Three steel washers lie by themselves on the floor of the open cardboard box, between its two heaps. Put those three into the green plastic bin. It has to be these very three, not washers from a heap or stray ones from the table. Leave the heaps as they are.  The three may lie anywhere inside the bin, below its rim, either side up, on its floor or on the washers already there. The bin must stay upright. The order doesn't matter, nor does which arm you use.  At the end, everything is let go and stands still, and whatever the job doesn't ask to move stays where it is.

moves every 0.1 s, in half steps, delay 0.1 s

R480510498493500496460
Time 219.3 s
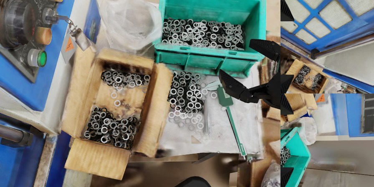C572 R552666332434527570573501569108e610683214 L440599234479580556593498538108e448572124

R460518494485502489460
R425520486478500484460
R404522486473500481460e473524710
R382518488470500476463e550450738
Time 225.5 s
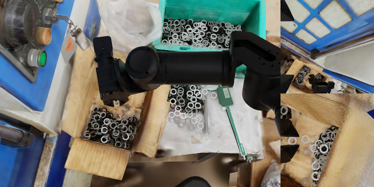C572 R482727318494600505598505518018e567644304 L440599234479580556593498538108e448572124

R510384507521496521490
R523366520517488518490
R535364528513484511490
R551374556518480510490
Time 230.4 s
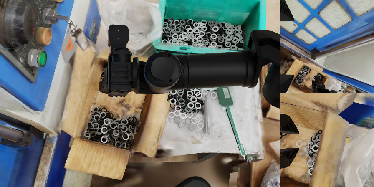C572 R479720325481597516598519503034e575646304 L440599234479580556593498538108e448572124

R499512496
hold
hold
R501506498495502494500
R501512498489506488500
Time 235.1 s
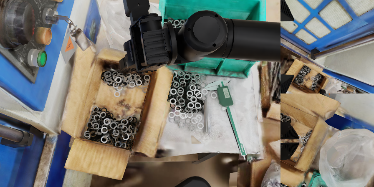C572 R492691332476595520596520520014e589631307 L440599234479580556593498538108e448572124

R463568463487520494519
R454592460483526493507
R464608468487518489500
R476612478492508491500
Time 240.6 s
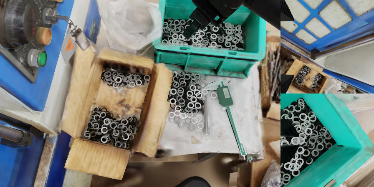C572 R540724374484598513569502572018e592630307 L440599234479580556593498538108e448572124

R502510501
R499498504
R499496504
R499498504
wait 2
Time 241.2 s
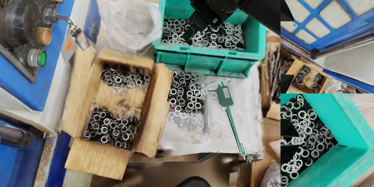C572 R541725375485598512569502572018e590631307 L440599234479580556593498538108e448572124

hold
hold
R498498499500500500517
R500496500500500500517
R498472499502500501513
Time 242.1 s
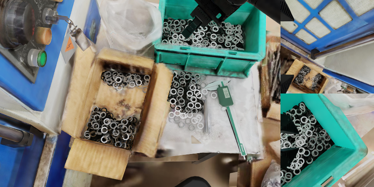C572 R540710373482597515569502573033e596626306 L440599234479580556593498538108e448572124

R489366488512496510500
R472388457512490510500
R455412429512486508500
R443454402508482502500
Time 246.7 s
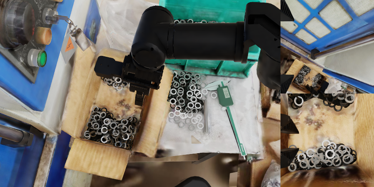C572 R501732323500600501525499597033e565629308 L440599234479580556593498538108e448572124

R480504471
R482504471
R485504474
R491504482e492490499
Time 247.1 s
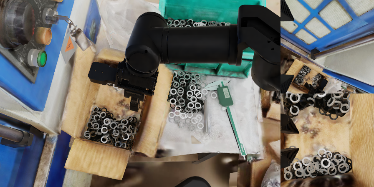C572 R498732319500600501525499597033e563629308 L440599234479580556593498538108e448572124

R497502491e494488500
R502494494
R502486494
R507486511
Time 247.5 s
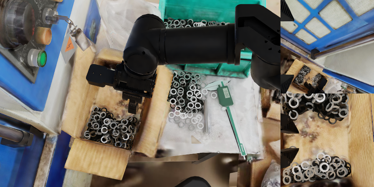C572 R497731318500600500525500597034e562628308 L440599234479580556593498538108e448572124

R512490527
R514494530
R511498525
R506500514
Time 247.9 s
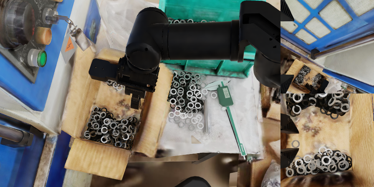C572 R499730322499600500524500597034e563627308 L440599234479580556593498538108e448572124

R503500505
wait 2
R504504499
R509510499
R507514498
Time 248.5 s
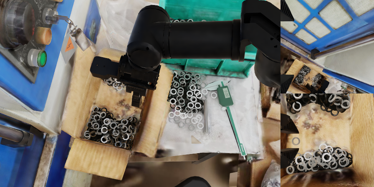C572 R500731323499600500524500597034e563627308 L440599234479580556593498538108e448572124

R504514499
R500506500
hold
hold
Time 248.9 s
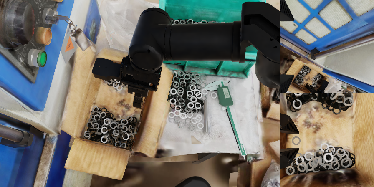C572 R501732323500600500525500597034e564628308 L440599234479580556593498538108e448572124

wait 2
R499500497500500500475
R499500497500500500475
R500500500500500500482
R500502500500500500490
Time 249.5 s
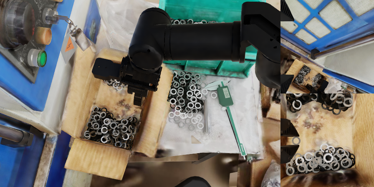C572 R501732323500600500525500597019e564627308 L440599234479580556593498538108e448572124

R500502500500500500490
R500500500500500500490
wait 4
R492478498502500501490
R485456495
R477414495507500511490
R473386498514500517490
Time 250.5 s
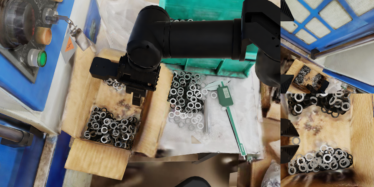C572 R498724321498600503525498597019e568624308 L440599234479580556593498538108e448572124

R506372514521500528490
R533370527527500534490
R566382542517502524490
R573392546508500513490
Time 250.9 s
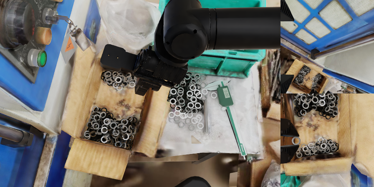C572 R504700326479597516526490596019e588616308 L440599234479580556593498538108e448572124

R583416577508504509490
R587438591508504509490
R594458599505504506490
R592468599503504505490
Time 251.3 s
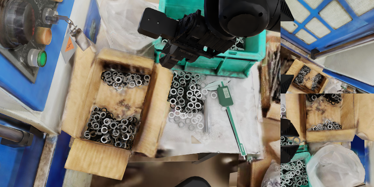C572 R522687343475595520527487595019e605613303 L440599234479580556593498538108e448572124

R589484602
R591496604
R583532596497504497490
R575562589494504492490
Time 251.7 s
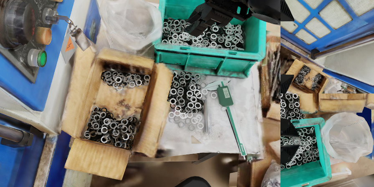C572 R539687365474594521529487595019e612614299 L440599234479580556593498538108e448572124

R549604556491504489490
R527630527489502488490
R513634504488500490490e463558518
R511626499492502491490e464562514
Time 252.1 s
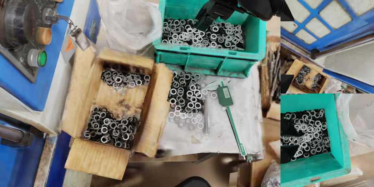C572 R546709374482597516529489595019e607620302 L440599234479580556593498538108e448572124

R502600494493502496490
R501570496493500496490
R502532501
R501510498
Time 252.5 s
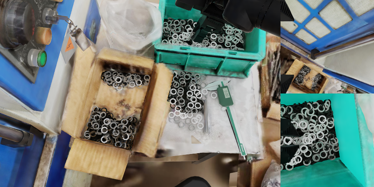C572 R547725374485598512529493595019e602627304 L440599234479580556593498538108e448572124

hold
hold
hold
R500496500500500500522
R500494500500500500522
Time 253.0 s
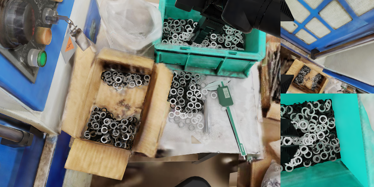C572 R547725374485598512529493595022e602627304 L440599234479580556593498538108e448572124

R500470500502500501517
R500448500503500503506
R499410502506500508500
R501384503508502509500
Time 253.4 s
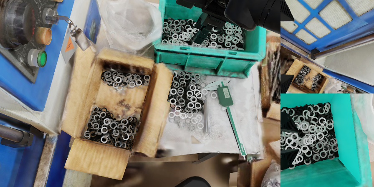C572 R547715373483598514529492595039e605623303 L440599234479580556593498538108e448572124

R498372506509500511500
R494374505509500511500
R500402506508502507500
R497426503506500506500e516494490
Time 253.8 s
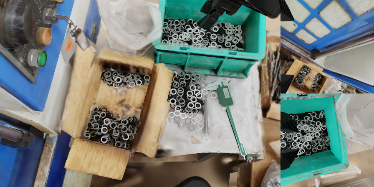C572 R546692374477595519530488595039e611618300 L440599234479580556593498538108e448572124

R500464500e510504495
R500490500
R503502497
hold
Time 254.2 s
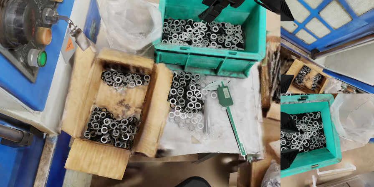C572 R546687374475595520530488595039e613617299 L440599234479580556593498538108e448572124

hold
hold
hold
hold
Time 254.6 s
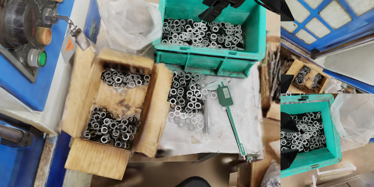C572 R546687374475595520530488594039e613617299 L440599234479580556593498538108e448572124

hold
hold
hold
hold
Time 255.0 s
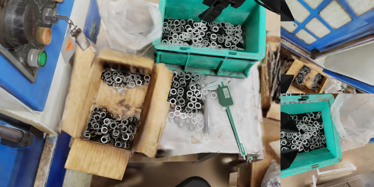C572 R546687374475595520530488594039e613617299 L440599234479580556593498538108e448572124

hold
hold
hold
hold
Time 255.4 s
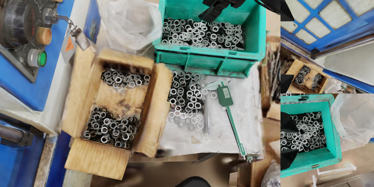C572 R546687374475595520530488594039e613617299 L440599234479580556593498538108e448572124

done
